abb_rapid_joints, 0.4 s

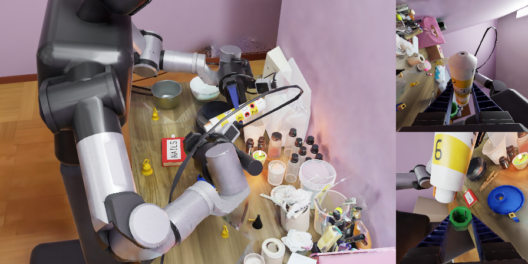R joints -20 -63 31 -117 -115 59 -109, 226 -56 205, -11 88 -45, 59 -31 -74, 46. L joints -31 22 -12 -71 123 81 109, 354 -29 281, -5 -99 15, -24 16 96, 40. Camera 104 -983 1110, 11 73 -67, 99 -14 0
T_ROB_R: MoveAbsJ [-19.7,-62.8,30.5,-116.7,-115.1,58.7,-109.1], vmax, fine, tool0;
T_ROB_R: g_MoveTo 45.9;
T_ROB_L: MoveAbsJ [-31.1,21.8,-11.8,-70.6,123.1,81.3,109.2], vmax, fine, tool0;
T_ROB_L: g_MoveTo 39.8;

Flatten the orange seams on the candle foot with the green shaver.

T_ROB_R: MoveAbsJ [-30.8,-52.6,33.6,-98.1,-126.3,78.9,-117.2], vmax, fine, tool0;
T_ROB_R: g_MoveTo 0.0;
T_ROB_L: MoveAbsJ [-37.2,20.9,-10.5,-63.2,124.2,90.8,122.6], vmax, fine, tool0;
T_ROB_L: g_MoveTo 0.0;
